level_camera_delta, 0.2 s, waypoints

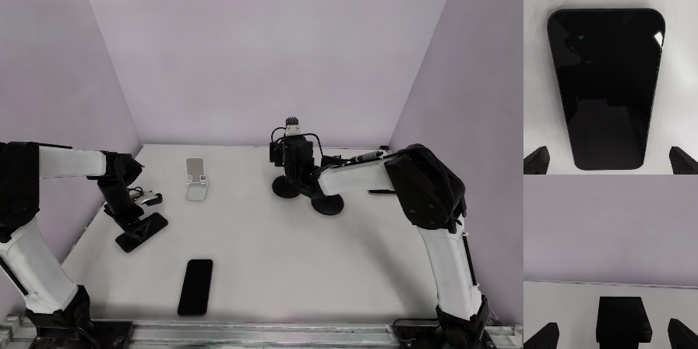R 92 460 680, -1 13 99, 100 -3 1, 84. L -382 621 463, -1 100 -3, 77 -1 -63, 93. Camera 661, 0 66 75, 100 -1 0

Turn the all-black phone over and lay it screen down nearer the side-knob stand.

R500495480498500499501 L500522502502500501501
